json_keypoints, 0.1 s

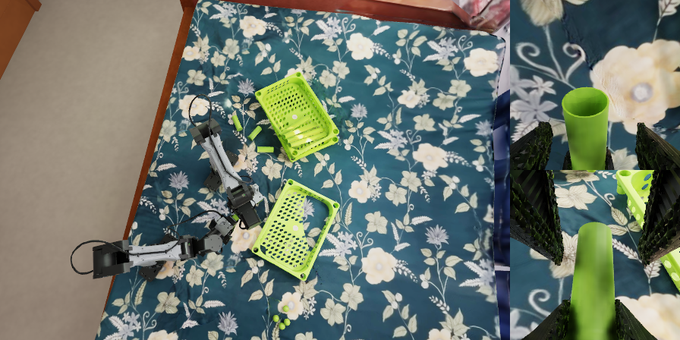R 188 69 117, 16 86 -49, 98 -19 0, 29. L 200 112 131, 1 -8 -100, 98 -22 3, 56. Camera 334 4 1265, -16 24 -96, 84 55 0
{"right": {"points": [168.4, -34.5, 174.9, 163.7, 73.1, 116.7, 211.6, 64.1, 116.6]}, "left": {"points": [198.7, 121.2, 251.0, 237.4, 103.3, 132.5, 163.0, 119.8, 130.2]}}

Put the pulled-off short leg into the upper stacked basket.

{"right": {"points": [168.4, -34.5, 175.0, 177.9, 70.4, 116.6, 197.6, 66.7, 116.6]}, "left": {"points": [198.1, 118.7, 232.8, 234.1, 104.4, 112.8, 158.3, 119.8, 113.2]}}
